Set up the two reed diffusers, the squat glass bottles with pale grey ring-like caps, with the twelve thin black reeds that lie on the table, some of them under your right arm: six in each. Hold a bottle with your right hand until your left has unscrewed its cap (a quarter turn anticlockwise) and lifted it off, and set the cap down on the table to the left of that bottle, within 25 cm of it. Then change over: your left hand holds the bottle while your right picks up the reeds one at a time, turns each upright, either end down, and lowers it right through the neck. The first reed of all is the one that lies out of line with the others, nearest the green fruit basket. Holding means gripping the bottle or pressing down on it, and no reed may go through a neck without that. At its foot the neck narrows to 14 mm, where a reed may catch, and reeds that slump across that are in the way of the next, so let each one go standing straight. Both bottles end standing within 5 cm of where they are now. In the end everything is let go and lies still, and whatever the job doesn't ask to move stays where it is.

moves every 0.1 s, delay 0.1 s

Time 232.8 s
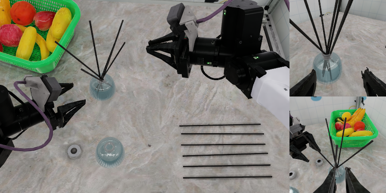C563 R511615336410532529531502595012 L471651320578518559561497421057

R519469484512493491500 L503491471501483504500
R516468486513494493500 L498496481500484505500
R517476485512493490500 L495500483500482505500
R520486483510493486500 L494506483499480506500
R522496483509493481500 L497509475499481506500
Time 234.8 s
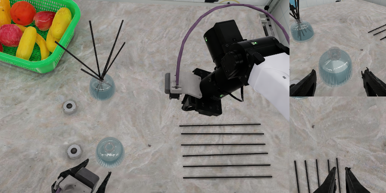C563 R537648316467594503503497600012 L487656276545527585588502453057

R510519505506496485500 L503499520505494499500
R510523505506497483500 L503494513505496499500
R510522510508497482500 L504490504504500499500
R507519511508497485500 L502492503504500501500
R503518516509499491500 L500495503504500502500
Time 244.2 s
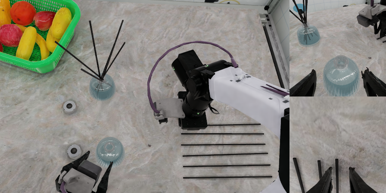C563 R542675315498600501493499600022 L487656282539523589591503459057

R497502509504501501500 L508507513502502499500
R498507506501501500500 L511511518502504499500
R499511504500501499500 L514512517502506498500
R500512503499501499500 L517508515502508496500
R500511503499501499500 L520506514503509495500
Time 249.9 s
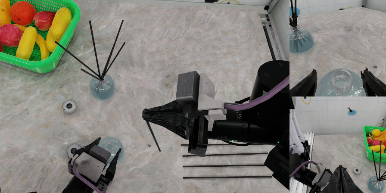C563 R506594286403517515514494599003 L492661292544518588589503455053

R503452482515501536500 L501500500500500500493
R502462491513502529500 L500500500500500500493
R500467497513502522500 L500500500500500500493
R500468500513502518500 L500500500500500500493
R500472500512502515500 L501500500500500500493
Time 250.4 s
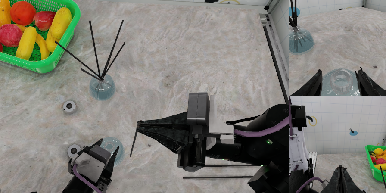C563 R505593283401494515515493599003 L492661292544518588589503455040

R500478500510502512500 L501500500500500500493
R500479499509501511500 L501500500500500500493
R501478499509501510500 L501500500500500500493
R501479498509501510500 L501500500500500500493
R501480498509501510500 L501500500500500500493
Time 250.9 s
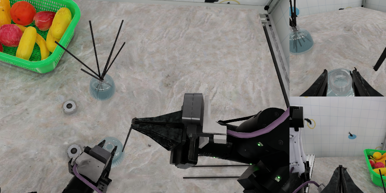C563 R502595284401492515516493598003 L492661291544518588589503455029

R502480497509501510500 L500500500500500500493
R503477497508502509500 L500500500500500500495
R504474496508502509500 L500500500500500500495
R505472496509501509500 L500500500500500500506
R505472496509501509500
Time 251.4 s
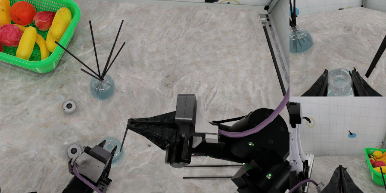C563 R501598285401493516516493598003 L492661291544518588589503455029

R505472496509501509500
R505473496509501509500
R505472496509501509500
R505473496508501509500
R505473496508501509500
R505473496508501509500
R505473496508501509500
R505474496508501509500
R505474496508501509500
R505476496508501508500
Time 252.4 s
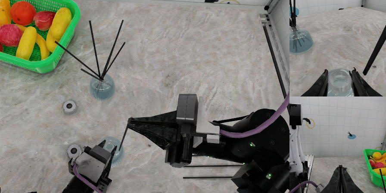C563 R501597285402491516516492598003 L492661291544518588589503455029

R505478496507501507500
R505479496507501507500
R505479496507501507500
R505478496507501507500
R505479496507501507500
R505479496507501507500
R505479496507501507500
R505478496507501507500
R505479496507501507500
R504481496506501506500
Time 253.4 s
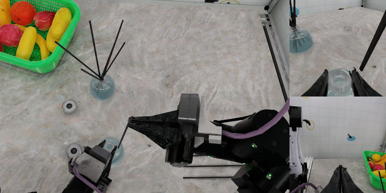C563 R502595285402489516517491598003 L492661291544518588589503455029

R504482497505501506500
R504483497505500505500
R503484496505500505500
R503484496505500505500
R503484496505500505500
R503484496505500505500
R503484496505500505500
R503484496505500505500
R503485496504500505500
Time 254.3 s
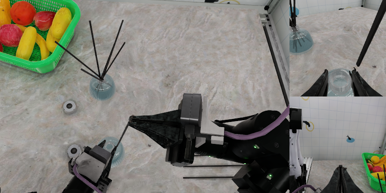C563 R502594285402487516517489598003 L492661291544518588589503455029

R503489497503500504500
R501493499
R501497500
hold
hold
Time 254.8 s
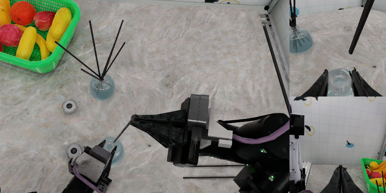C563 R503591284403483515517487598003 L492661291544518588589503455029

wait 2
R496504503499500499500
R493506504
R491509506498499498500
R490509506
R491510506
R491508504499499499500
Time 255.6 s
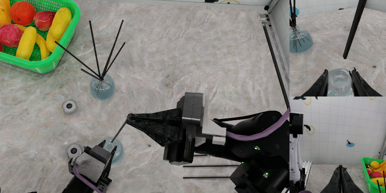C563 R500594285402485515516489598003 L492661291544518588589503455029

R492506503499499499500
R492507504
R494506504
R496504503
R498502502
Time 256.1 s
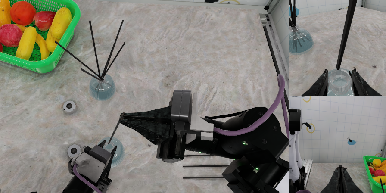C563 R498595286402485514516489598003 L492661291544518588589503455029

R498502501
R498503501
R498503501
R498503502
R498503501
R498503501
R498503501
R498503502
R498503501
R498503501
R499502501
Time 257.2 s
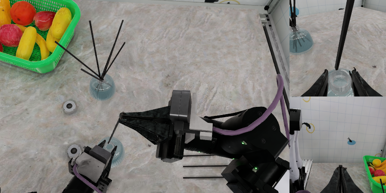C563 R498595286402485514516490598003 L492661291544518588589503455029

R499502501
R499502501
R499502501
R499502501
R499502501
R499502501
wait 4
R497506503499499499500
R494511506497500497500
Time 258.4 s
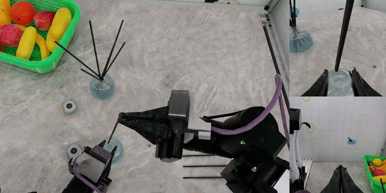C563 R497596286402486514516490598003 L492661291544518588589503455029

R491517508496500496500
R492517508495500496500
R492517508496500496500
R493517508496500496500
R493515509497500497500
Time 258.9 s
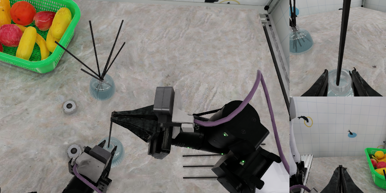C563 R494603290401493515515495599003 L492661291544518588589503455029

R494513509
R495510509499500499500
R496509509500501499500
R496510508499500499500
R495511508499500498500
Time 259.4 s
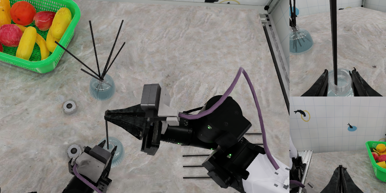C563 R491609293401497515515498599003 L492661291544518588589503455029

R496509506
R497507505
R497504504501500500500
R497505504
R497505504500500500500
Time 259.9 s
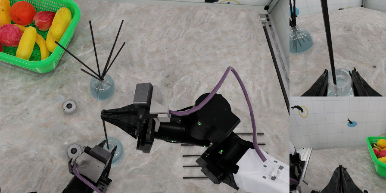C563 R489613295401500515515501599003 L492661291544518588589503455029

R498505503500500499500
R498506503
R498507503500500499500
R498506503
R499506502
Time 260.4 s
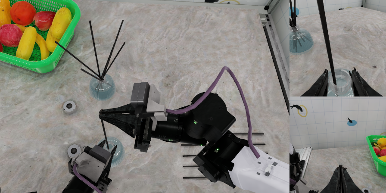C563 R488614295401500515515502599003 L492661292544518588589503455029

R500506502
R500506502
R500506502
R500506502
R500506502
R500506502
R500506501
R500506501
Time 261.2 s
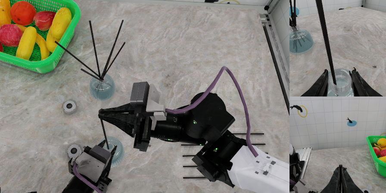C563 R488614296401500515515501599003 L492661292544518588589503455029

R500506500
R500506500
R500506500
R500506500499500498514 L500500500500500500490
R500506500499500498510
R511494497
R523480494
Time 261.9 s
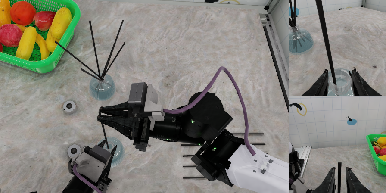C563 R487617296401502515515502599013 L492661292544518588589503455029

R531468489500499499500
R534471487500499496500
R532483484498498491500
R532493485496497487500
R534498485496497486500
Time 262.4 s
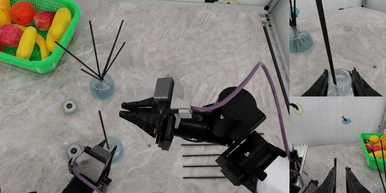C563 R499609296402506521521499598013 L492661292544518588589503455029

R535500483495497485500
R534501480495497485500
R534502478495496485500
R535503477495496485500
R536507477495496485500
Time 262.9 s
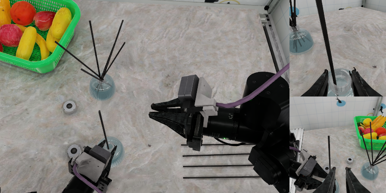C563 R513610296407526525525497597013 L492661292544518588589503455029

R536510476495496484500
R536516476495496484500
R534521476494496483500
R526519477494495487500
R522523481494495487500
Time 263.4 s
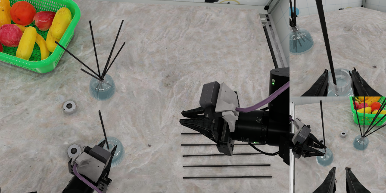C563 R529619295418550527528494596013 L492661292544518588589503455029

R523525487496497486500
R522523491497499486500
R519524495497497482500
R515525498496495479500
R513527502496494477500
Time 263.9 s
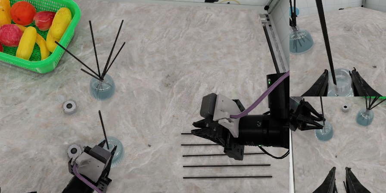C563 R537631295430568522524493597013 L492661292544518588589503455029

R511526505497493476500
R509526508497493475500
R509525510498494475500
R509524514499495475500
R510524517500495475500
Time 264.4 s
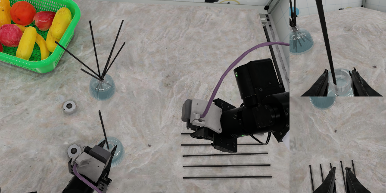C563 R540647298455589509511495599013 L492661292544518588589503455029

R509523520500495475500
R509523521501495475500
R508523521501495475500
R507522520501496475500
R506511516502498482500
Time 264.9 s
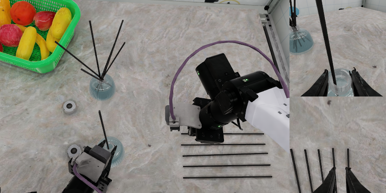C563 R542660304483599504500496600013 L492661292544518588589503455029

R504509513503500490500
R502507511503502495500
R499509509502502498500
R499511506
R499510503
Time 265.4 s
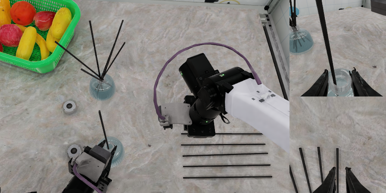C563 R543666309495600506496493600013 L492661292544518588589503455029

R499510499
R500510497498502499500
R501509497498502498500
R501509497498502498500
R501508496498502499500
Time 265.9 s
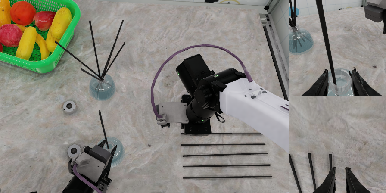C563 R542670312496600508496492600013 L492661292544518588589503455028

R500506494497502499500
R500503493497502499500
R500501493497502499500
R500500492498502500500
R501500492498502500500
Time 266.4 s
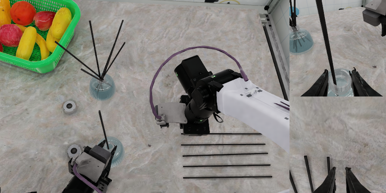C563 R542672312496600508496492600013 L492661292544518588589503455028

R501500492497502500500
R501499492497502500500
R501499492497502500500
R501499492497502499500
R501499493497502499500
R501499493497502499500
R501499492497502500500
R501499492497502500500
R503506487494500498513
R505513481491499497513
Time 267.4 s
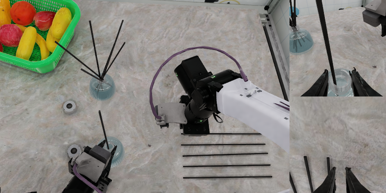C563 R542672312496600508496492600019 L492661292544518588589503455028

R506518479490499496508
R506518480489499496500
R505515484490500496500
R504512486491500496500
R503510487493500497500
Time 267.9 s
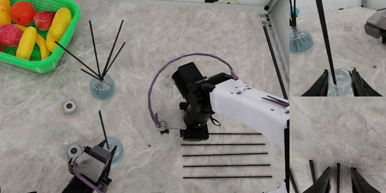C563 R544678309500600500494500600026 L492661292544518588589503455028

R503511486492501497500
R503511486492501497495
R503511486492501497495
R504511485492501497493
R504511484492501497493
R504511483492501497493
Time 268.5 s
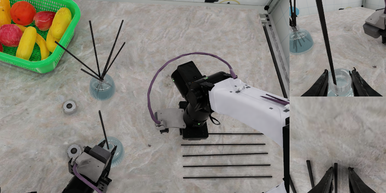C563 R544678310501600500494500600018 L492661292544518588589503455028

R504511482491501497493
R504511481491501497494
R504511480490501497495
R503510479490501498495
R504510479490501498495
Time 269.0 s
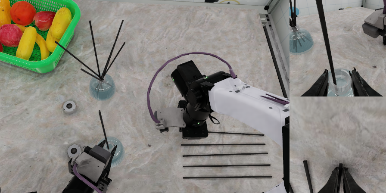C563 R544678310501600501494499600003 L492661292544518588589503455028

R505510479490501497500
R504510479490501497500
R504510479490501497500
R505510479490501497506
R503497483493501498500
R501485486495501499500
R500473489497501500500
R498461492499502501500
R488443493502502507500
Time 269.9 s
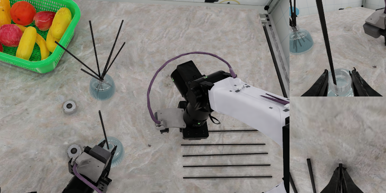C563 R544675310502600500494500600003 L492661292544518588589503455028

R478431489502501512500
R469428481500501518500
R462430473498502523500
R460432468496502526500
R459431466496502528500
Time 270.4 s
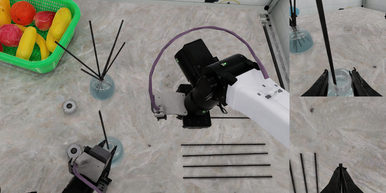C563 R533652310483598510492488599003 L492661292544518588589503455028

R460430467496502529500
R462430467497501530500
R465431467497501530500
R467431466497500531500
R470432467497500532500
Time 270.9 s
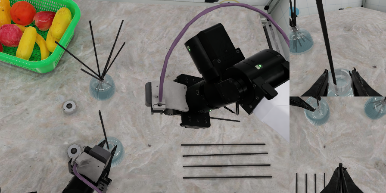C563 R522631304456589513495483598003 L492661292544518588589503455028

R472433466498500532500
R475434468499499533500
R475432470501498534500
R477434472502498534500
R479438471502497534500
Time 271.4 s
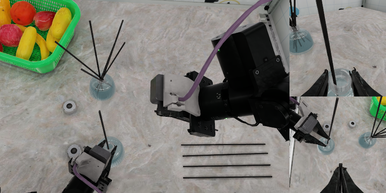C563 R514609295428567516503480598003 L492661292544518588589503455028

R482445470501496534500
R484449470501496534500
R486451470501496534500
R487451470503495534500
R489452471504495534500
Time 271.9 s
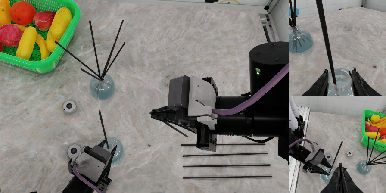C563 R510598288411541518510479597003 L492661292544518588589503455028

R491453472505495534500
R493456472505495534500
R495457472506495534500
R499463475506496534500
R503468479507498533500
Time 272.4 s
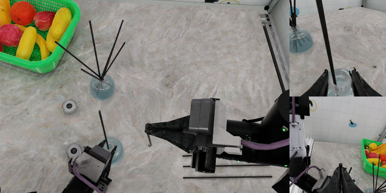C563 R507591279402509515513479597003 L492661292544518588589503455028

R501478489505500526500
R499482496504500519500
R498482500504501514500
R497488502503500510500
R497493500502500508500
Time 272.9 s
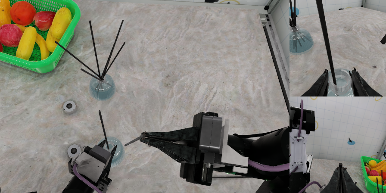C563 R506590277402487514516478596003 L492661292544518588589503455028

R498494500501500506500
R499494498501500506500
R499494498501500506500
R499496498500500505500
R499496499500500505500
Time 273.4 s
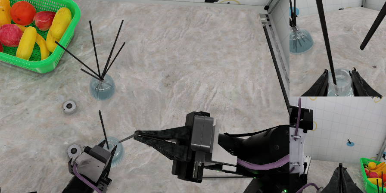C563 R504593278402486514517478596003 L492661292544518588589503455028

R501493498500500505500
R502491497500499505500
R503490496500499505500
R502490496500499504500
R502491496500499504500
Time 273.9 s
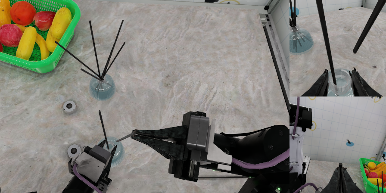C563 R503594279402485514518477596003 L492661292544518588589503455028

R503491496500499504500
R503491496500499504500
R503491495500499504500
R503491495500499504500
R503491495499499504500
R503492496499499504500
R503491496499499504500
R503491495499499504500
R503492496499499504500
R503492496499499504500
R503492496499499504500
R503492496499499503500
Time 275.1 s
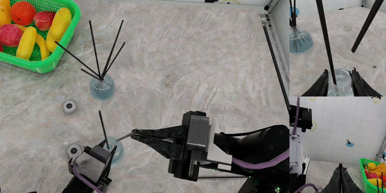C563 R503593279402485514518477596003 L492661292544518588589503455028

R503492496499499503500
R502493496500499503500
R502493496
R502493496
R503493496
R502493496
R502493496
R502494496
R503493496
R503493496
R502494496
R502494496
R502494496
R502494496
R502494496
R502494496
R502494496
R502494496
R502494496
R502495497
R501497498
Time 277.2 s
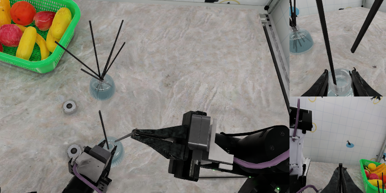C563 R503593279402483514517478596003 L492661292544518588589503455028

R501497498
R501497498
R497501500499499500500
R493505502
R491506503498498499500
R493505503
R495504503
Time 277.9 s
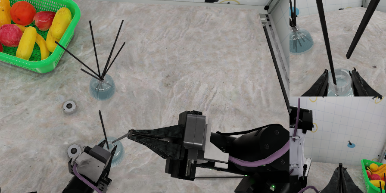C563 R501595280402485513516480597003 L492661292544518588589503455028

R496501501
R495501501500499500500
R494502501
R494502502
R496500501500499500500
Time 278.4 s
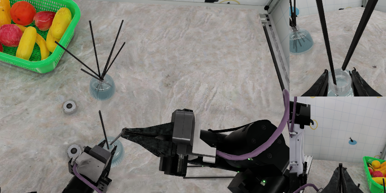C563 R498597280402487512514481597003 L492661292544518588589503455028

R498498501
R500496500
R500495500
R500495500
R500495500
R500495500
R500495500
R500495500
R500495499
R500495499
